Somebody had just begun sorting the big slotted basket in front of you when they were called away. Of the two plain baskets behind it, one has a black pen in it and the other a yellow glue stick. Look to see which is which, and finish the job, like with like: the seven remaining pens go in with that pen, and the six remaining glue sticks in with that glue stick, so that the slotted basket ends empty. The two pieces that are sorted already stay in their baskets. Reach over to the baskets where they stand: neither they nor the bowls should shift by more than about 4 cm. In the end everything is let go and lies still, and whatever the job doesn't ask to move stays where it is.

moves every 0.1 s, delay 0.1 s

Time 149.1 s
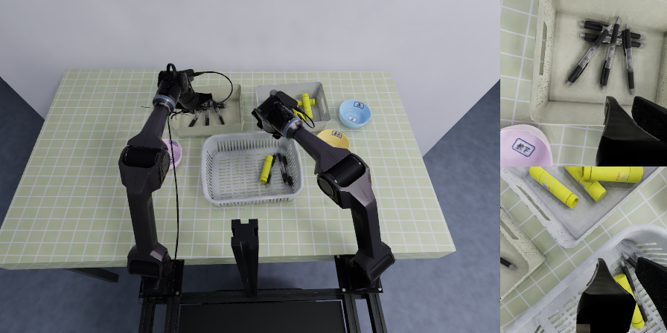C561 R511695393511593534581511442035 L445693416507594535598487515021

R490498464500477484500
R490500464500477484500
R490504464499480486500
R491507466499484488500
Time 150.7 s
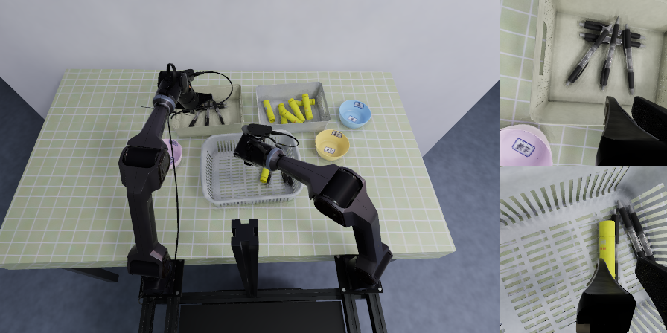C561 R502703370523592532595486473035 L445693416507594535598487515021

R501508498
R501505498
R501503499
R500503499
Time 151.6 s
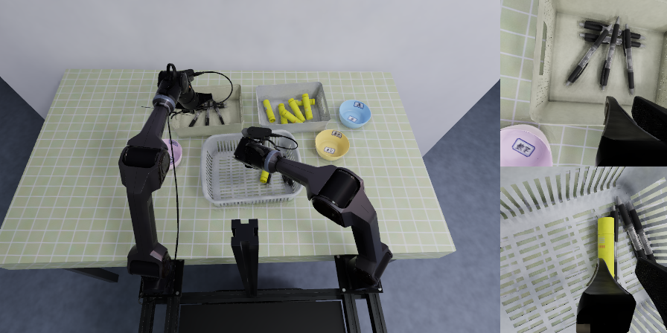C561 R503705369525591532595483473035 L445693416507594535598487515021

hold
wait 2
R501506499496500500505
R501511499493501499505
R503521500489501500500
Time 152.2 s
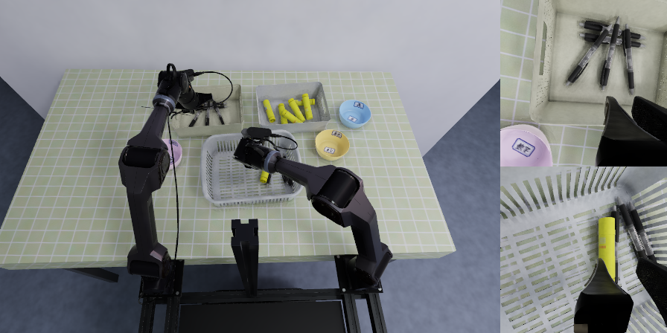C561 R503706369526591532595483474039 L445693416507594535598487515021

R503527501486501502500
R504526502487501501500
R503523503490501501500
R502517503493501500500
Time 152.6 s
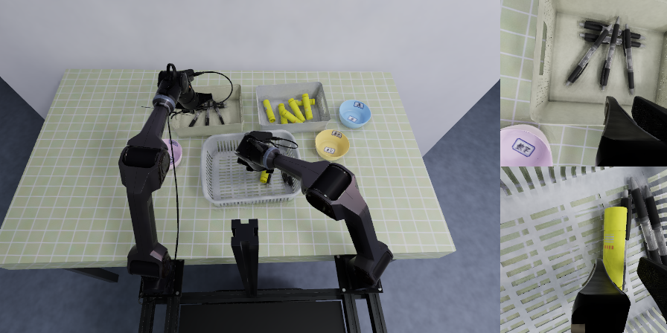C561 R505715369527595519594479475040 L445693416507594535598487515021

R501513503495501500500
R500508503
R500504502
R499502502
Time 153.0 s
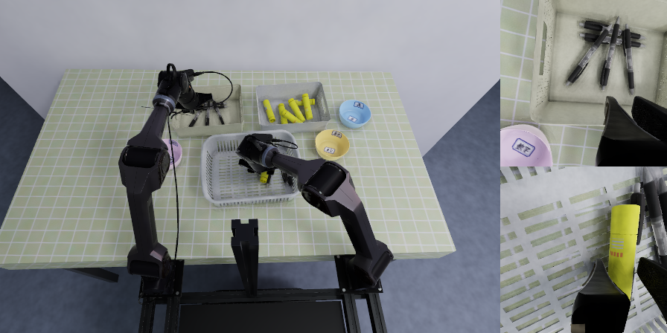C561 R505720369528595515594476476040 L445693416507594535598487515021

R500502502
R500502501499501501474
R500501501499501501474
R499500501499501501485
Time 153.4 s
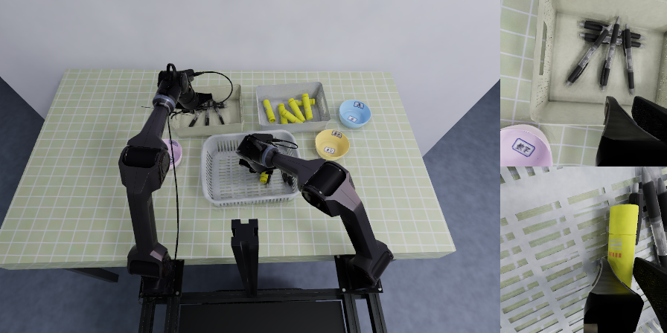C561 R506720369528595515594476475026 L445693416507594535598487515021

R500498500499500501491
R500493500499500502491
R499489500500500502491
R499477501502500505490
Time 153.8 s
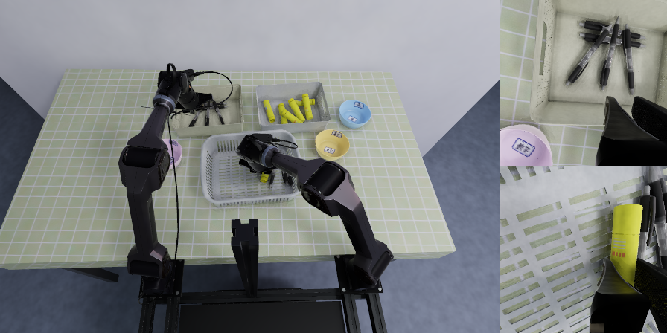C561 R506720369528595514594476476023 L445693416507594535598487515021

R498465501504499507490
R497454501504499511490
R496451500502498513490
R496451499501498514490
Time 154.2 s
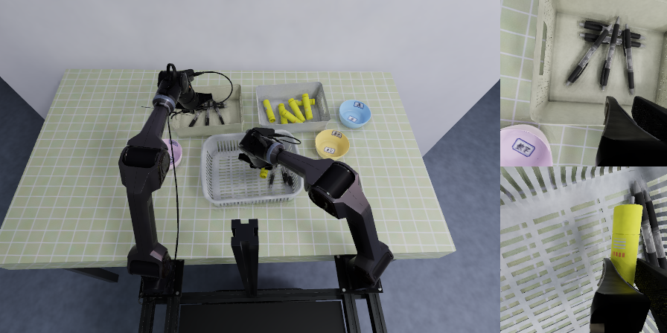C561 R505711370521596518596484476023 L445693416507594535598487515021

R496453498501498515490
R497461498501498512490
R497468499502499510490
R498480499501499506490
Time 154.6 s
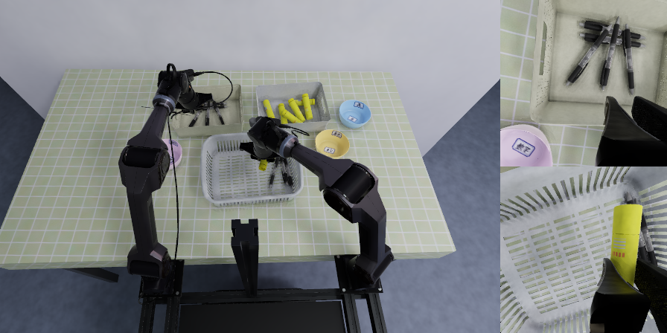C561 R503699370507598519597497477023 L445693416507594535598487515021

R499486499501499503490
R500490499
R500491499
R500491499
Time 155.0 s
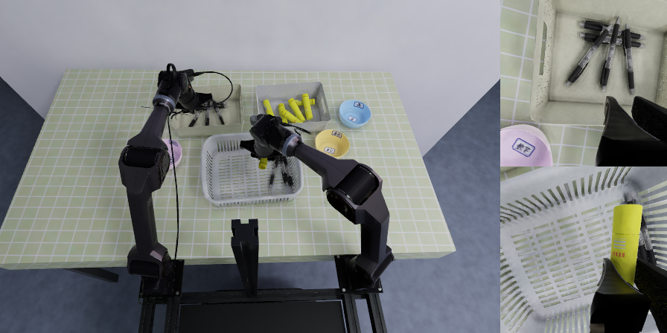C561 R503697370505598520597500477023 L445693416507594535598487515021

R500491499
R500492499
R500495500
R499497500
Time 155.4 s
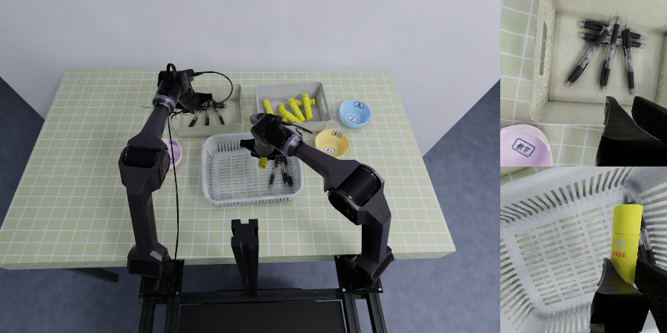C561 R503695370504598521598501478023 L445693416507594535598487515021

hold
hold
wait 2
R501500506
R503499511501500500490
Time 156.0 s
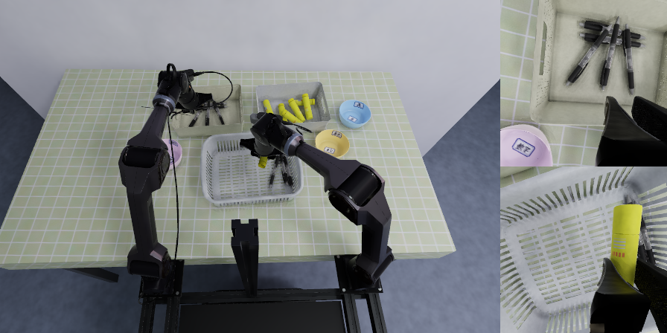C561 R503694370503598521597502478023 L445693416507594535598487515021

R506499523502499500490
R508502532503498500490
R510505538504497499490
R510505541504496499490
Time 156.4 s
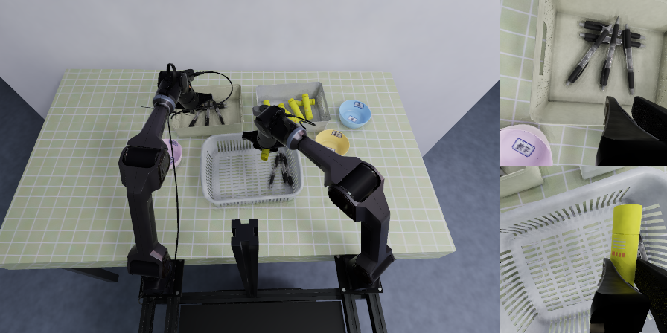C561 R505692377502597523598503479023 L445693416507594535598487515021

R508505543505496499490
R508504544505496499490
R508504543505496499490
R509503543506496499490
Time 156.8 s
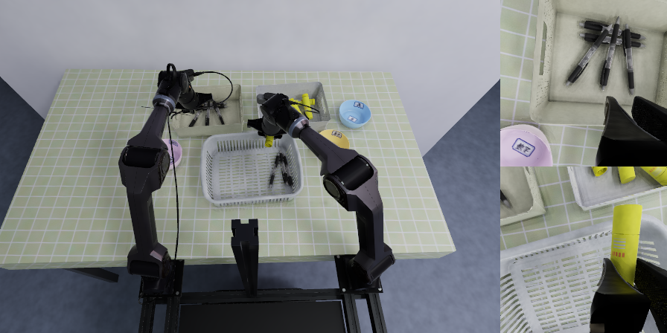C561 R509693390502596528598504482023 L445693416507594535598487515021

R509503542506496499490
R509504542505496499490
R509504543506496499490
R510504542507496500490
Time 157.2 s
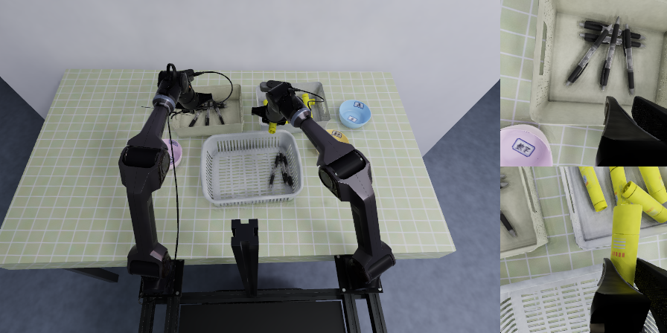C561 R512692404500594534599505486023 L445693416507594535598487515021

R510505541507496500490
R509505541508496500490
R507510542509496500490
R506515541509496500490
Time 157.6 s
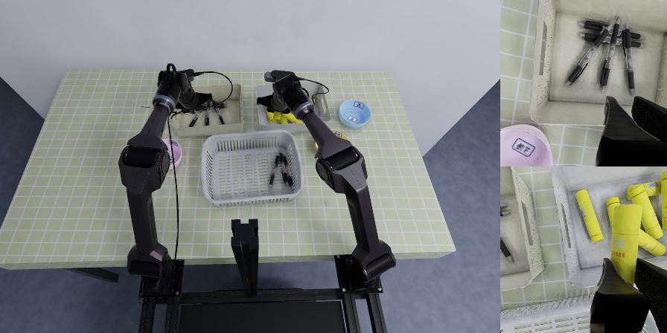C561 R516693417499591541599505490023 L445693416507594535598487515021

R504525535507496500490
R503532530506496500490
R501536521504497499490
R499536515502497499490
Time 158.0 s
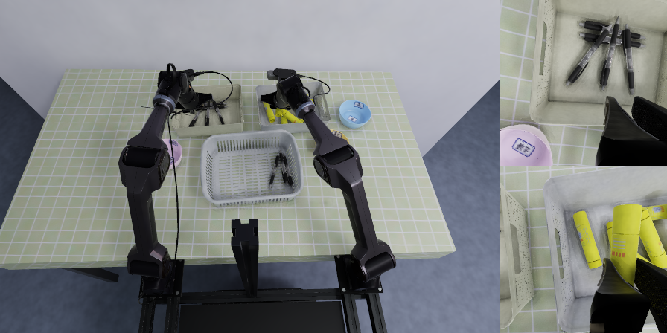C561 R518700427498588547600506494023 L445693416507594535598487515021

R498533509500498498490 L505500496500501500505
R499530506 L510500492500502500505
R500523505 L521501484500504501500
R500515505500499499490 L530500479500505502500
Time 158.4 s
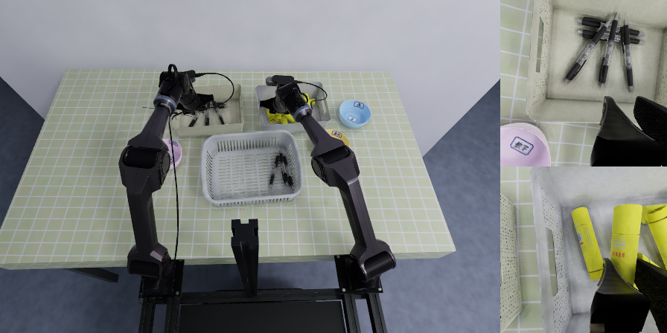C561 R518709429498589546600505496023 L447693415507594534598487514025

R500511504 L534500476501505502500
R500508503 L535500475501505502500
R501505502501500499514 L534500475501505502500
R501504502501500499513 L533500475501505502500
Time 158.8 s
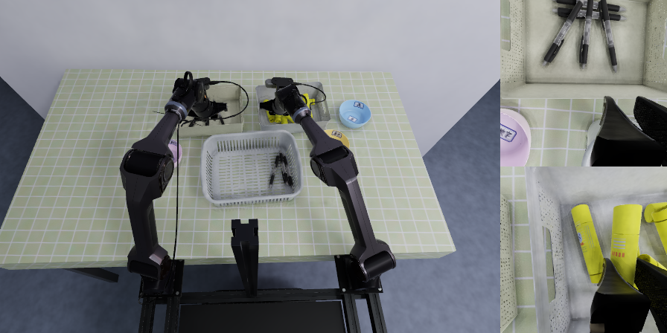C561 R518711430498589546600504496025 L458694407508594533599490507025

R501504502501500499509 L533500475501505502500
R501504502 L533501475501505501500
R501499501 L533501475501506501500
R501493499 L533501474501506502500
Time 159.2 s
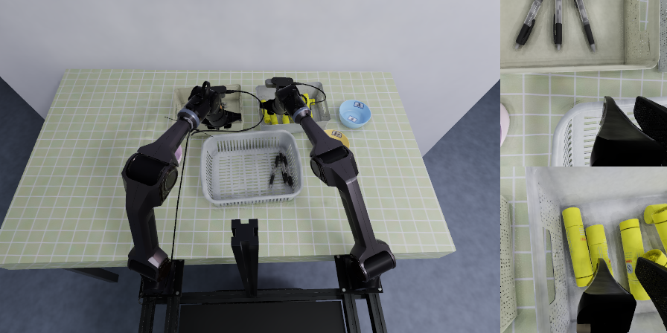C561 R518711430498589546600504496035 L470694398508594532600492500025

R504482495500494497500 L533501474501505502500
R508472492500489495500 L533501474501505502500
R514467489498483492540 L533501475501505502500
R518469486496481491540 L533501475501505502500
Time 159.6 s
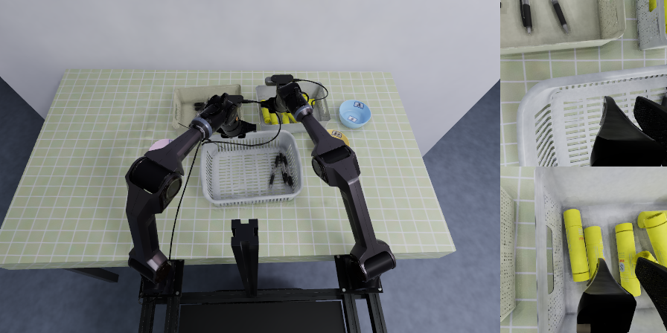C561 R519706429498588547600500504042 L481695389508594532600494493025

R523476483494480490540 L533501474501505502500
R525479483495479490531 L532502474501506502500
R527483482496479491518 L532504473500506502500
R529487481496478491506 L531506473500505502500
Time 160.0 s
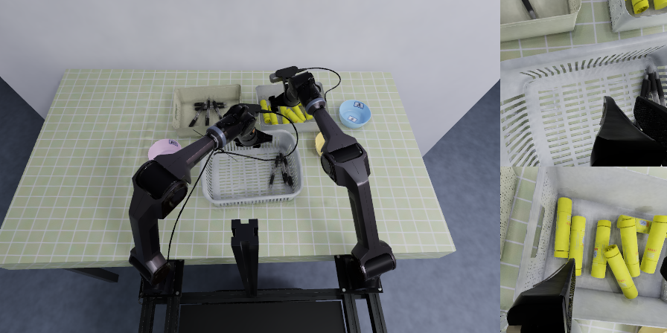C561 R527697425497590543596490526096 L493695381509594533599496485025

R529491481496478491500 L530511475500505502500
R527493483496479492500 L526516477499505503500
R519496487497485495500 L518516484499503503500
R515498488497488497500 L513519489499503503500
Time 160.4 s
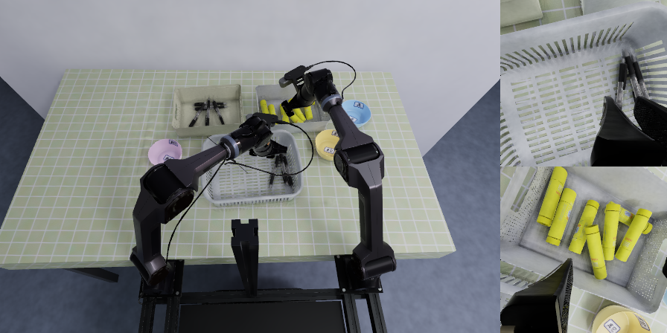C561 R536693421496592540586483548099 L504696373510594532598497479025

R512499488497490497500 L510519492
R511498489498490498500 L509520493500502502500
R508498492498492498500 L507517494
R506498493498493499500 L504516496500502501500
